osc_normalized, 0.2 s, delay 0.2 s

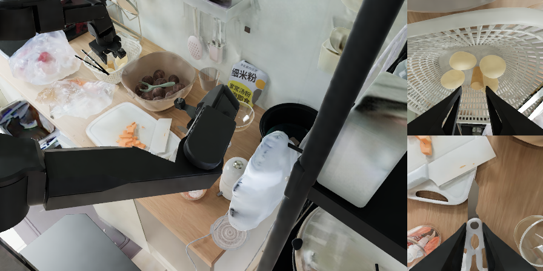R 522 -147 75, -3 25 -97, 98 18 1, 30. L 574 366 72, 7 10 -99, -100 0 -7, 45. Camera 13 -628 940, 47 42 -78, 67 -74 0

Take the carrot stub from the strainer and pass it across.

[-0.008, 0.004, 0.123, 0.034, -0.018, -0.163, 0.76, -0.002, -0.004, 0.005, -0.003, -0.003, -0.003, 0.08]
